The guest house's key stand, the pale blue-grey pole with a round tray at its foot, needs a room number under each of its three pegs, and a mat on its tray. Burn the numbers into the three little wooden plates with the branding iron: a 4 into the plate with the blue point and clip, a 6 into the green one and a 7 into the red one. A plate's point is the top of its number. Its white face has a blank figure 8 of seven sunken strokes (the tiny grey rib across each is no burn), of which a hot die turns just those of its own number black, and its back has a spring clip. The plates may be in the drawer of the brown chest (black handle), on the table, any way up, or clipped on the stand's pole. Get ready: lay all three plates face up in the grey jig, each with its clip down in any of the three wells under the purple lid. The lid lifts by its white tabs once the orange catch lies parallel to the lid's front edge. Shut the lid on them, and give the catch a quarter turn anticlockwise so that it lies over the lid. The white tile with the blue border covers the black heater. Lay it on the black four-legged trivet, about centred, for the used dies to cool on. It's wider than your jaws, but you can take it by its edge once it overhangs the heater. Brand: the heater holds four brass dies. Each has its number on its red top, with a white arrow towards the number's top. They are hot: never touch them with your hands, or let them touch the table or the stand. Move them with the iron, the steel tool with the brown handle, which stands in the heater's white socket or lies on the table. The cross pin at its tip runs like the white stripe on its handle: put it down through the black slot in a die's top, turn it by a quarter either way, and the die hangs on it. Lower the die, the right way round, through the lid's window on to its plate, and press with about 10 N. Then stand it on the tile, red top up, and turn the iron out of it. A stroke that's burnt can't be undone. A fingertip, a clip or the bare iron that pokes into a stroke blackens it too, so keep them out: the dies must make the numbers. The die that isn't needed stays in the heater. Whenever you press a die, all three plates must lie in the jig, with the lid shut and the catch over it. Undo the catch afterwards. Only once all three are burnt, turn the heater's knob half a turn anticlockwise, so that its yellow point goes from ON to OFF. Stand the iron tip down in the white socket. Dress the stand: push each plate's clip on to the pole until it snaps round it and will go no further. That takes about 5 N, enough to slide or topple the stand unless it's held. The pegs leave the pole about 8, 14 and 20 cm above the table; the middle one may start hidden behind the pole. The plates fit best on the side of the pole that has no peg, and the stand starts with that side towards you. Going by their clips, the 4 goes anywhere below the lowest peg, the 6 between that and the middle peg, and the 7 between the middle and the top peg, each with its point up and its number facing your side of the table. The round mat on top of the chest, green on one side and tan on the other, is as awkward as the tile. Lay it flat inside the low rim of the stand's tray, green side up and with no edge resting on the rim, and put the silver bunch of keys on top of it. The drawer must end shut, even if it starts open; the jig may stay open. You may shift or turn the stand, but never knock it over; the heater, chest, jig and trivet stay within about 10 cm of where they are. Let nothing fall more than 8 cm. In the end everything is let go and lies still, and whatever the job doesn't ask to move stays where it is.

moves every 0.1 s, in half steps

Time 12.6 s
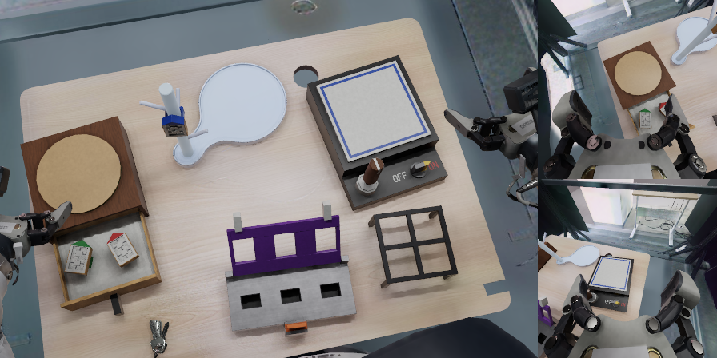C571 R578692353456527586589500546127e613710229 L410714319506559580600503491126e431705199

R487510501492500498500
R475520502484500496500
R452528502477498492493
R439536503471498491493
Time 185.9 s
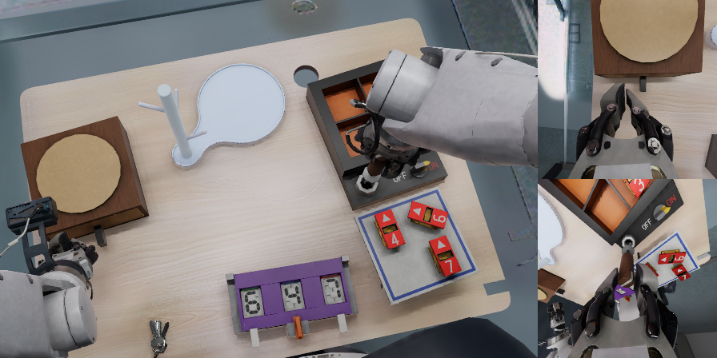C571 R545718334502600507590501456026e576598285 L419740306481577561595500531000e413615261

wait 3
R500510500
R502520500498500501490
R502528499
R502530500
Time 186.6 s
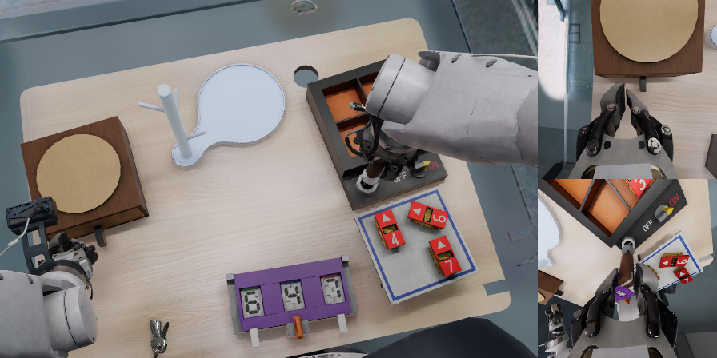C571 R545721334501600506590502456026e576600287 L419740306481577561595500531000e413615261

R500520498
R500518498
R500518500
R502518499
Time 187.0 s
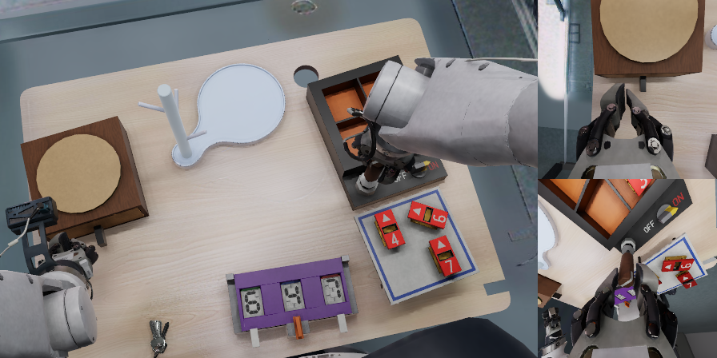C571 R545726334501600506590502456026e575602289 L419740306481577561595500531000e413615261

R502514500
R502514500
R500514500
R500514498
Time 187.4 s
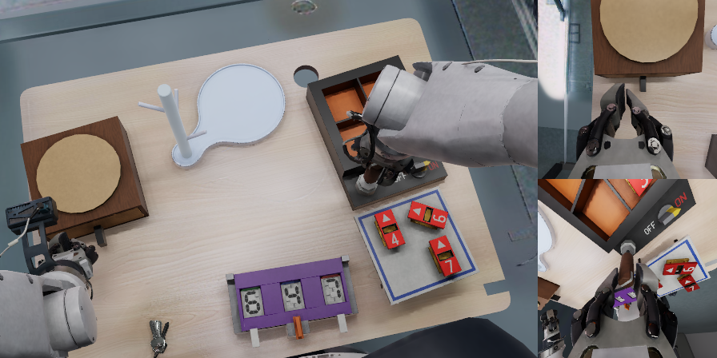C571 R545728334501600506590502456026e575604290 L419740306481577561595500531000e413615261

R500512498
R500506500e509508506
Re509506504
hold
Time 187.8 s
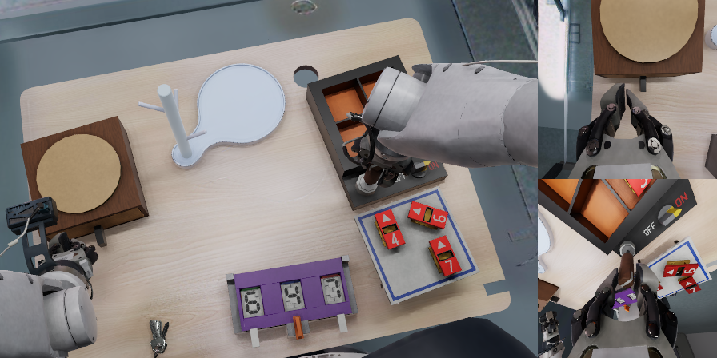C571 R546730334501600506590501456026e576605291 L419740306481577561595500531000e413615261

hold
hold
R500500498500500500519
R500500498500500500519
R500500500500500500516
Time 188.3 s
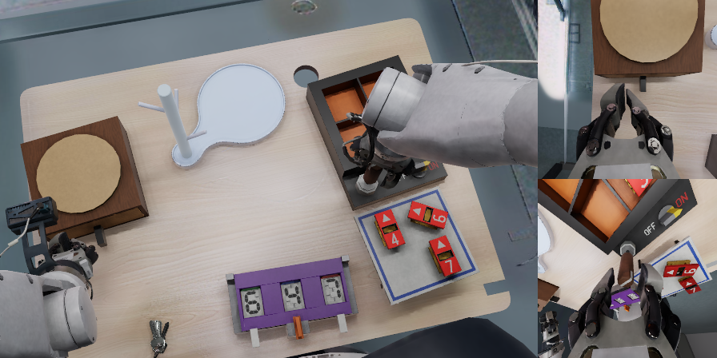C571 R546730334501600506590501456041e576605291 L419740306481577561595500531000e413615261

hold
hold
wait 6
R500488498 L514496495494500500514
R500476498 L525492490485500500506
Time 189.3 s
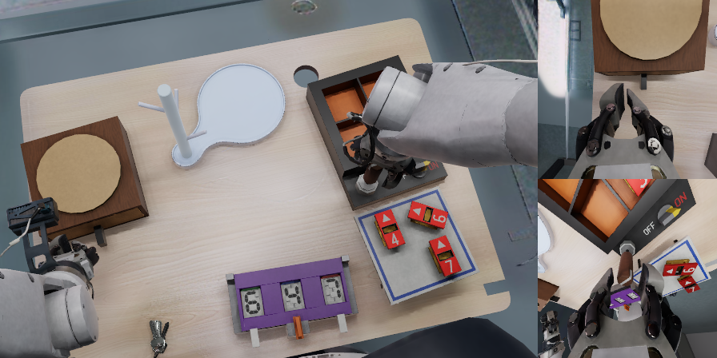C571 R546729334501600506590501456043e576605291 L419740305480578559595501531002e413615261

R499450498 L547484487475500500500
R499432498 L558478484467500500500
R498424501500500500492 L563474489469502498505
R498424501500500500492 L553476493473502499506
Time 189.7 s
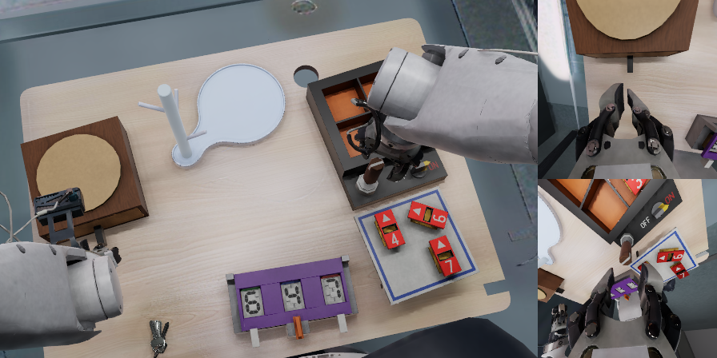C571 R546716333502600504590500456039e578597284 L430737300480591537595508531005e421606262

R497434503502500500495 L543480492478502498505
R499432504504500501491 L545482495482502499500
R500428502502500500492 L546484491480502499500
R497426503501500502495 L550484490480502499500
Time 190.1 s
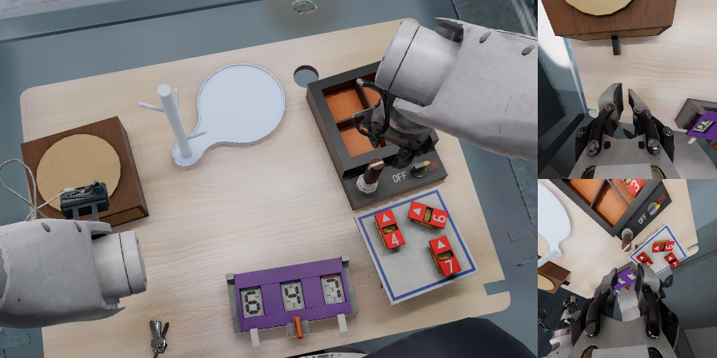C571 R546702333502600505590501456029e579591277 L439735297481596521595512529007e427602263

R497430505 L556484490480502499500
R499432504e480472458 L568488484480502497500
R499444504e469474461 L559490488484502496500
R507470506 L559494486486504497507
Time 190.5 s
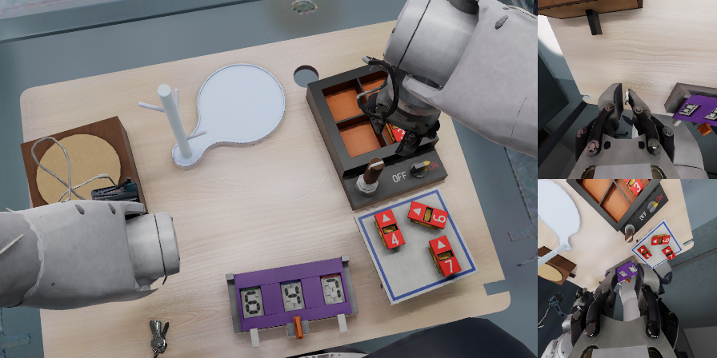C571 R545690333500600505590502456029e577587270 L451733293483598508595514526008e434600266

R505492503 L565496481488504497507
Re473496491 L574496478487504495505
Re468494490 L572498475485504494506
R506500501 L572498477486504497505
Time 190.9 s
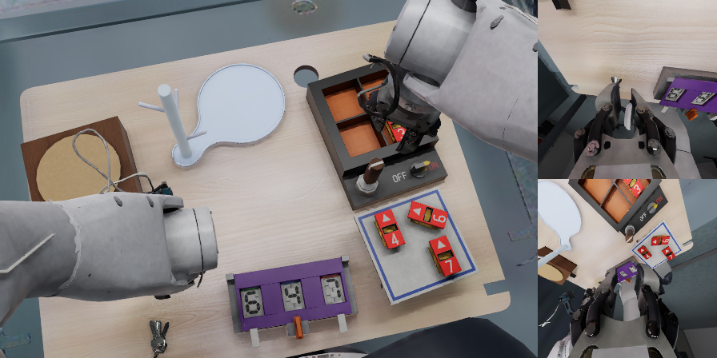C571 R545690333500600506590502456029e573586269 L465732288486599498596514523017e439601268

R506500501 L572498475486504497500
L547498485493502496500
Re477498494 L547500487493502496500
Re473498491 L559500480489502495500
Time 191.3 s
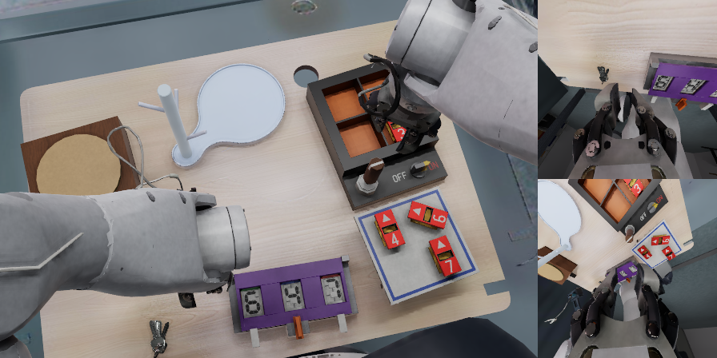C571 R545690333500600505590502456029e572586268 L474731285487599493597514521018e444602270

R506500501 L574500476487504495500e549506510
L547500485493502496500e542498505
L544504489499504496500
L556504483501502496500
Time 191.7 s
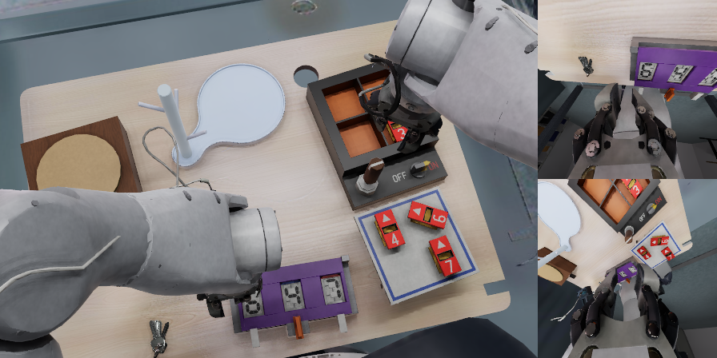C571 R545690333501600506590502456029e570585268 L486732280491599487598511519018e452604272

Re483500496 L572506475500504494500
Re481500495 L546506483499504496500
L543510484505504495508
L554514483510502494508e532510506
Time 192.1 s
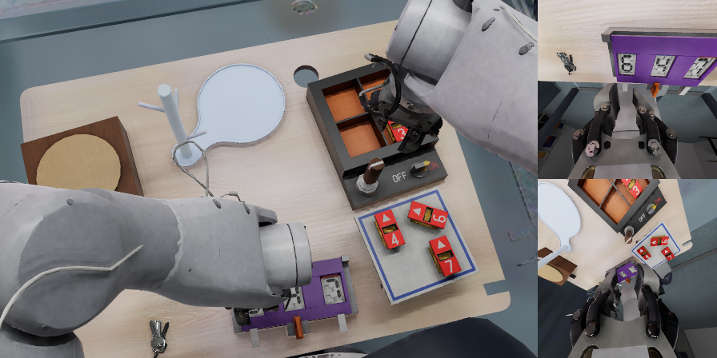C571 R545690334501600506590502456029e568585267 L497733278494599490598507518023e457606273

L561514472506504493505
L545512478505504495500
L537510483505504495500
L531508485505504495500
